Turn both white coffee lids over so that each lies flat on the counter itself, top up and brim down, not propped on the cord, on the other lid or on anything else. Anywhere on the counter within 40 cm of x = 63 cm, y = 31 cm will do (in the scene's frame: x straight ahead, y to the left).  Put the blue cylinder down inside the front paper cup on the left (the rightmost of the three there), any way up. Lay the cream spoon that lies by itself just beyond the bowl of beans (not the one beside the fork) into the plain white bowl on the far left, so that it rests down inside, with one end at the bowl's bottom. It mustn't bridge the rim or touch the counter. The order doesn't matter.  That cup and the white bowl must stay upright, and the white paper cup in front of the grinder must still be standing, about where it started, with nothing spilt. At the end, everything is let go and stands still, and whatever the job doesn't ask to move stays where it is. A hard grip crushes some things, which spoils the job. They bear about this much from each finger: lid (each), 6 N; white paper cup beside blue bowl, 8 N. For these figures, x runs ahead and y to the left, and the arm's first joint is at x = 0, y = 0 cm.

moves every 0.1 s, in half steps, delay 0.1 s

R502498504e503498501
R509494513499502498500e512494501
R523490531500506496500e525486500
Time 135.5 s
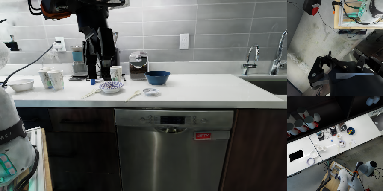C519 R473525347503597476441521578089e357436333

R538482555501510493500e544478502
R554474582500512491500e566468506
R566470610502516490500e587458515
R572468638502518490500e603454525
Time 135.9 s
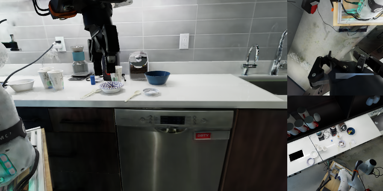C519 R476523354506597476445523580089e361435332

R575472664503520489500e619452537
R573476692505522488500e628452550
R565482719507522487500e635456565
R550490742510524488500e638464581
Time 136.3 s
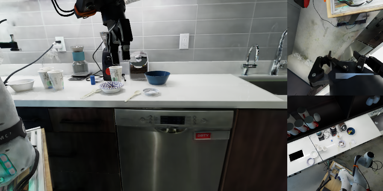C519 R486518381512597478455525585089e376429337

R528500765511524490500e637472598
R505512784514524493500e631482612
R500512708510518497500e597490591
R482520715511518499500e590498599
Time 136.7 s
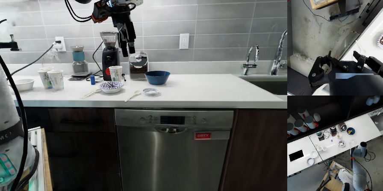C519 R486518414516597482463522590089e390425346

R458526730513520500500e582508608
R421534767519524501500e578516624
R432530707514518502500e559516600
R409540710513518504500e554524607
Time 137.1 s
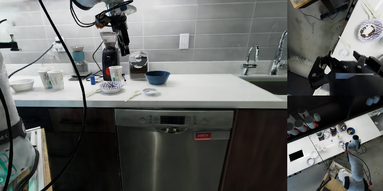C519 R478522447516598488471516594089e400426359

R389546710513520507500e546532614
R355552727516522510500e539540626
R385542673512518510500e528534601
R373548663510518511500e520540602
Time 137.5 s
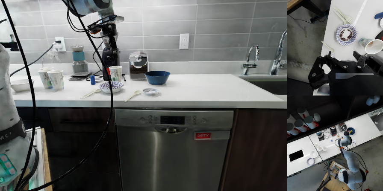C519 R455529480512599494478508597089e406429375

R368550653509520513500e512544600
R345552656510522515500e505550604
R329556648508520516500e497552603
R335554629507518514500e493552594
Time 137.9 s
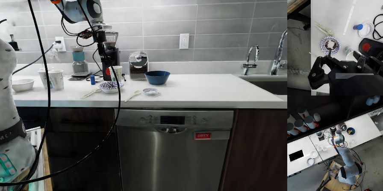C519 R437535497507600497485504599089e407434386

R361546605505516513500e492548579
R395536580504514512500e494540562
R435522557502512508500e498530544
R469510536503510505500e503520528
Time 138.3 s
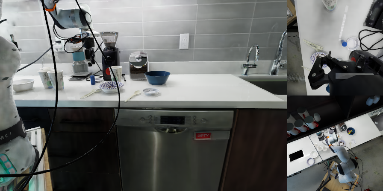C519 R415543511502600499491501600089e405440397

R490502523503508505500
R497498515502506504500
R498498513
R497500511
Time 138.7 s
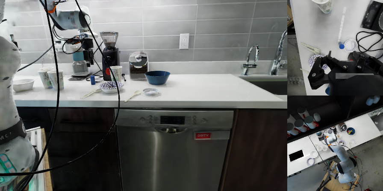C519 R413543513501600500493500600089e405441399

R497500508
R497502506
R497502504
hold
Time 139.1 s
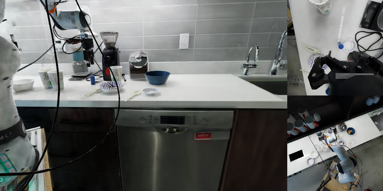C519 R413543514500600500494500600089e405442399

hold
hold
hold
hold
R501520502498500514466
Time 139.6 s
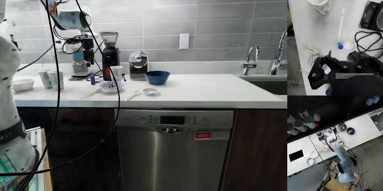C519 R412544515500600500495500600089e406442400

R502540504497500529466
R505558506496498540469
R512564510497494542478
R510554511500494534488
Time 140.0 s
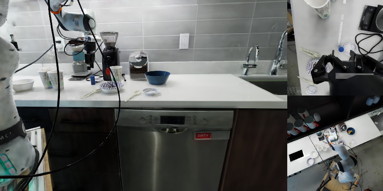C519 R412548514486599499497501600063e409444402

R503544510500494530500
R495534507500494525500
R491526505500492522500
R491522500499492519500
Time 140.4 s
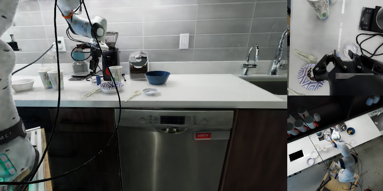C519 R413556516471596499497500600056e415449405

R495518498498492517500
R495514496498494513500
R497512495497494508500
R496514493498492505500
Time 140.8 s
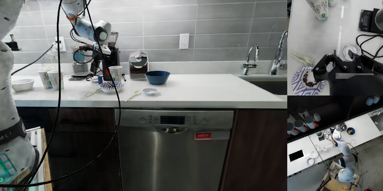C519 R413559517464593500497499600056e417452407

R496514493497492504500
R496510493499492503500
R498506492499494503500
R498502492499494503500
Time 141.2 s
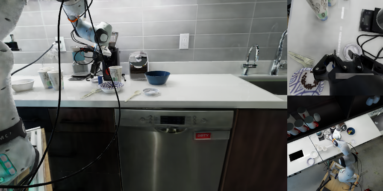C519 R412561517463593499497500600056e418453408

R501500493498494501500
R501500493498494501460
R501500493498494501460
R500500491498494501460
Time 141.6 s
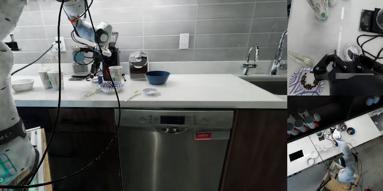C519 R412561517463593499496500600048e418453408

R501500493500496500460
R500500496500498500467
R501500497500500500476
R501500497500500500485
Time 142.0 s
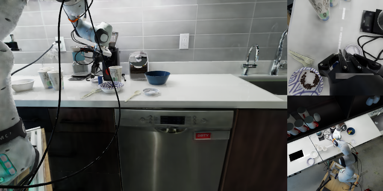C519 R412561516462593498494500600006e418453408

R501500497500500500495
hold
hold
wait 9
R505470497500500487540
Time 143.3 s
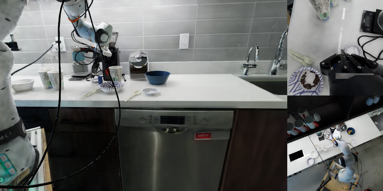C519 R412561516462593498494500600000e418452408

R512438496501500472540
R536422486502500456540
R555418476501502445540
R556434469502504452540
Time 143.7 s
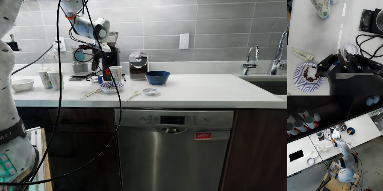C519 R416553516475597499492499600030e415449405

R550458467500504462540
R542478471500504470532
R535490480501504477523
R528494488502504478514
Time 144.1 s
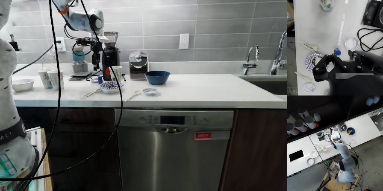C519 R422548513487599498492501600061e411444401

R524494494503504480506
R522492495505504479500
R521490498506504481500
R517490498505504484500
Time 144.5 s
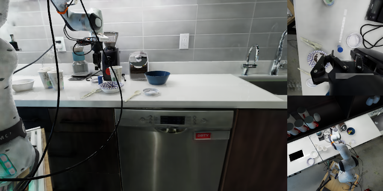C519 R425547511494600497493502600071e410443400

R512492501506502486500
R508494503505502488500
R505496504505502488500
R505496504506504490500
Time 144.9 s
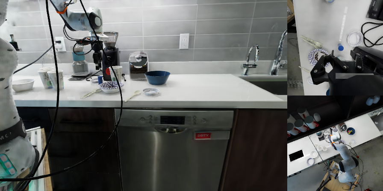C519 R426547510496600498493502600071e410442399

R503496505506504490500
R502496504505502493500
hold
hold
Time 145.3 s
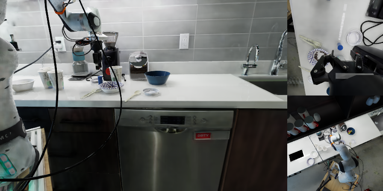C519 R427546511499600500494500600071e409442398

hold
hold
hold
hold
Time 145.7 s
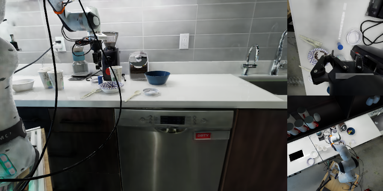C519 R427546510500600500494500600071e409441398

hold
R499526503498500513485
R499544503497500524485
R497548504498500526488
R499554507499498528500
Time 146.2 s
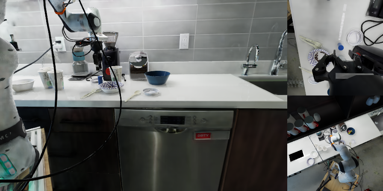C519 R427548510497600500495500600057e410442398

R495548512500496525500
R489542517501496524500
R486534521501496524500
R487528523502496521500
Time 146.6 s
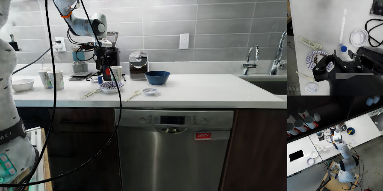C519 R428555508489599498496502600056e413444400

R488524524504496520500
R490516523504496516500
R491516525503496514500
R490516523502496512500
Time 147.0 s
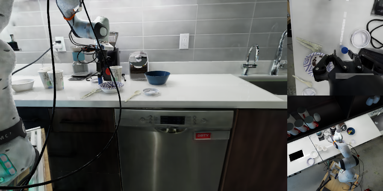C519 R428559508484599497496502600056e414446402

R489516526504498512500
R488514524504498512500
R490510523504498512500
R490506523504496512500
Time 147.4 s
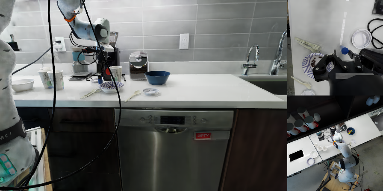C519 R428560508484599497496502600056e415446402

R491502523504496512500
R491502523504496512460
R491502523504498512460
R494502519502498508460
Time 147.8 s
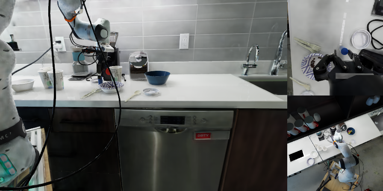C519 R427560509482598498495501600048e415447403

R496504513501498506460
R497502506499498503467
R496502500498500501471
R495502496498500501471
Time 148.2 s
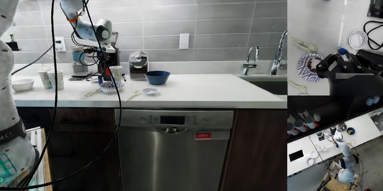C519 R427561512479598500494499600030e417448404

R496502493496500502471
R496502493
R498502492
R499502494
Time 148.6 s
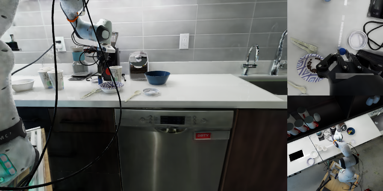C519 R427561512479598500494499600030e417449404

R499502494
R500502496
hold
hold
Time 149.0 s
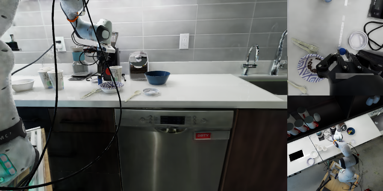C519 R427561511479598499494500600030e417449404

hold
R480462492497492508490
R459422486498486517490
R442382485497480524490
R439352487501478527490
R437340483501476527490
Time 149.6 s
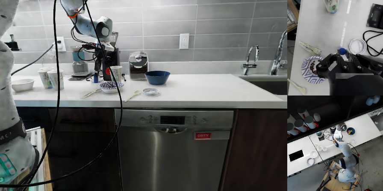C519 R420553509469595493487503599030e417448403

R433342479501476527490
R427376477499478521490
R424408476501480515490
R423434477500482509490
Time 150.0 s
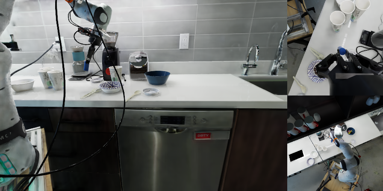C519 R407532506456589487474501597030e416444400

R418458473502484504490
R415470472503484501490
R411480468504486498490
R408486462503486496490
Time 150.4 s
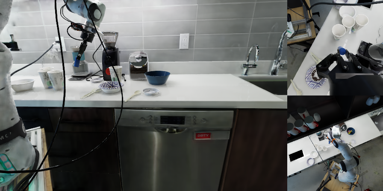C519 R394527503454587482465501594030e413443399

R408490458503486494490
R416490460505488493490
R441492470505492493490
R455492474508496494490
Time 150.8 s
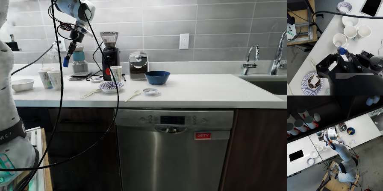C519 R380527498455586477457502590030e409441398

R465494480508498494490
R467496484508500494490
R468496487508500494490
R472496490508500494490
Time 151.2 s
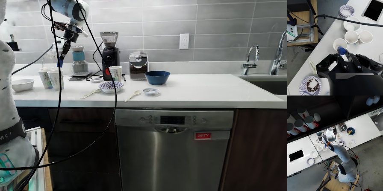C519 R374527496456586475453502589030e407440397

R478496493510502493490
R483496493510502493490
R486494494510502493490
R486494494508502494490
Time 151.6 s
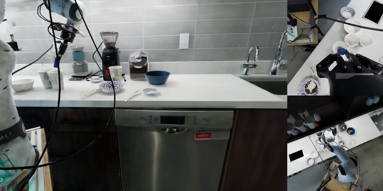C519 R370527495456586474451502587030e406439396

R484494495508502494490
R489496497508504494490
R495496498508504494490
R500496500508506494490
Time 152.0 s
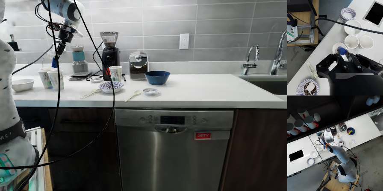C519 R368527494457586473450502587030e405439396

R503494501510506493490
R503494501510506493490
R503494501510506493490
R503494496506506495490
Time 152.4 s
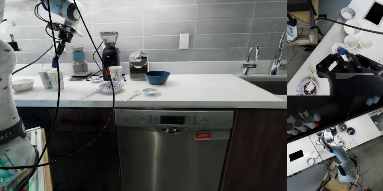C519 R368527494457587475451501587030e405439395

R503496496504504495490
hold
hold
R503504501
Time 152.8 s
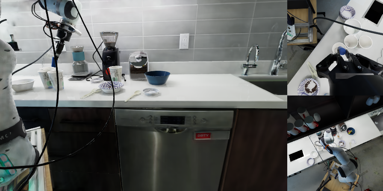C519 R368526494459588478452500588030e404437393

R502504504
R500502504
R498500505
R496500505
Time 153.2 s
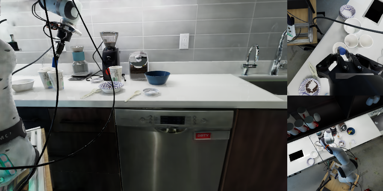C519 R369526493459588478453500588030e404436392

R496500505
R498500505
R498500505
R500500504
